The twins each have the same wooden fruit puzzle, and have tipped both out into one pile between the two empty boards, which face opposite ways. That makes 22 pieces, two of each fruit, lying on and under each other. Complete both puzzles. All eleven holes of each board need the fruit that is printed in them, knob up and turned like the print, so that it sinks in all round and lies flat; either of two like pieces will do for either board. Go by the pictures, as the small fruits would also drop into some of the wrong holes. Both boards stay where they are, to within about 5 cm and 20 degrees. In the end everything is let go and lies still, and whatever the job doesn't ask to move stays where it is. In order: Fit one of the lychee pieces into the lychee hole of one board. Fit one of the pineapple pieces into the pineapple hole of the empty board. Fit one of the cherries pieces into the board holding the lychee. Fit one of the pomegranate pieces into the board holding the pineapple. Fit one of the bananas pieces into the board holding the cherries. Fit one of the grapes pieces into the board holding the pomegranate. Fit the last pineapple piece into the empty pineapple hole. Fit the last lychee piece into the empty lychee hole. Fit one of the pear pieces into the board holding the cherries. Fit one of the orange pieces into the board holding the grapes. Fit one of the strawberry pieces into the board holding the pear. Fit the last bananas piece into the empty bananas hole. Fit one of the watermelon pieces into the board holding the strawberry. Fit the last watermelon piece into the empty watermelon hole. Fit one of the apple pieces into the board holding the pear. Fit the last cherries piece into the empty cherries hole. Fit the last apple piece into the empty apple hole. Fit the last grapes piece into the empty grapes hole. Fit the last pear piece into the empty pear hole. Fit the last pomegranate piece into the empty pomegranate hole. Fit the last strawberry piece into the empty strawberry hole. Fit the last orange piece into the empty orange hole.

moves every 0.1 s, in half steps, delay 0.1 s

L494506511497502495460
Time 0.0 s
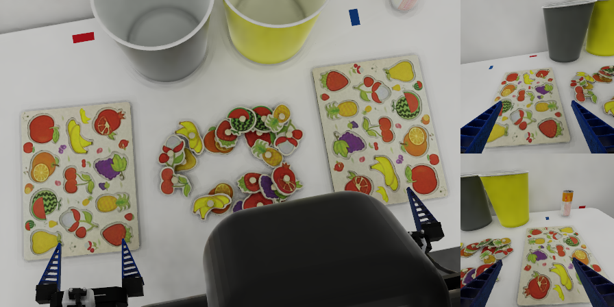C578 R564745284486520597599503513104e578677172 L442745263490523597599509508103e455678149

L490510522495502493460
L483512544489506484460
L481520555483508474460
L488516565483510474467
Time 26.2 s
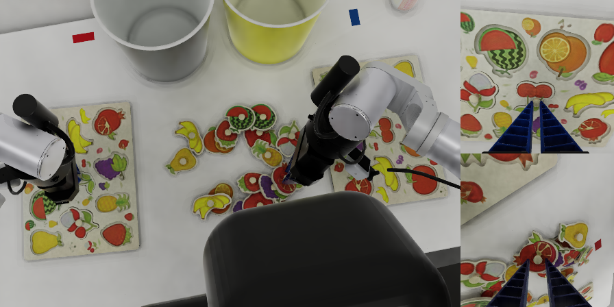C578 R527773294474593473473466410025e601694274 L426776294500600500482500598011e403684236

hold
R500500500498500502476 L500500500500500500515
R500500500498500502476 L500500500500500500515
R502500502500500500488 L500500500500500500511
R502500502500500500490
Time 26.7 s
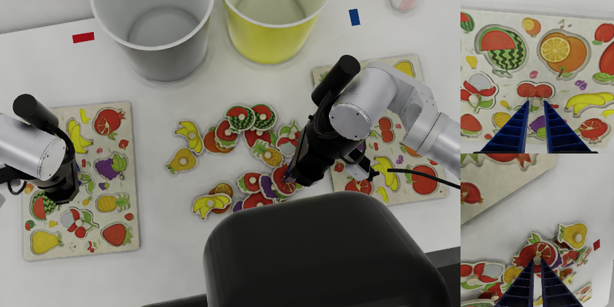C578 R527773293473592472474465410012e601694274 L426776294500600500482500598024e403684236

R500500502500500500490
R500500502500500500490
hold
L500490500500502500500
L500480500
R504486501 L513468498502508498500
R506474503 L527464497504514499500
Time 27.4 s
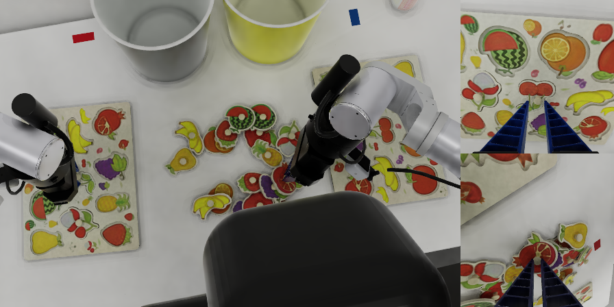C578 R527773294473592472474465410012e601694274 L426774294500600500483500599024e403683236

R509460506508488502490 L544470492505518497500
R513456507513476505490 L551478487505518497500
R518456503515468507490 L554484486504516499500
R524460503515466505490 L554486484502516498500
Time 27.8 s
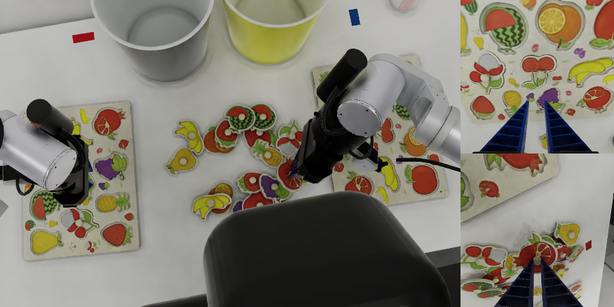C578 R529766294475593475485470406012e604690275 L435768292502600503495497600024e401681235

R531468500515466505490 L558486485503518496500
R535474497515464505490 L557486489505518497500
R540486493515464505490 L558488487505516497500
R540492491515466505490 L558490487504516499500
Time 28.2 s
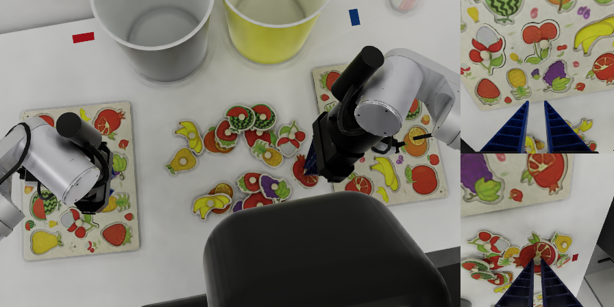C578 R536760295477595479512481402012e610685274 L446766290504600505507495600024e402682235

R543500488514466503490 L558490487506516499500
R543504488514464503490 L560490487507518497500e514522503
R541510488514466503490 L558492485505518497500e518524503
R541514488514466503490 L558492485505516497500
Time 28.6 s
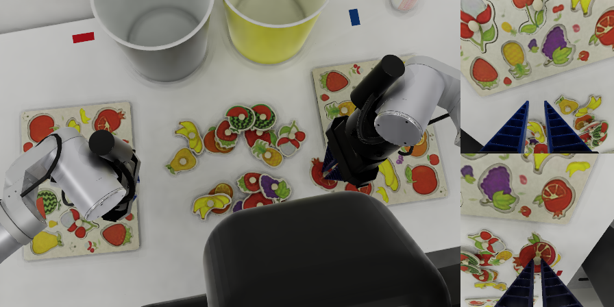C578 R545760293479597484537493408012e616680271 L458764287506599509519490598024e405685236

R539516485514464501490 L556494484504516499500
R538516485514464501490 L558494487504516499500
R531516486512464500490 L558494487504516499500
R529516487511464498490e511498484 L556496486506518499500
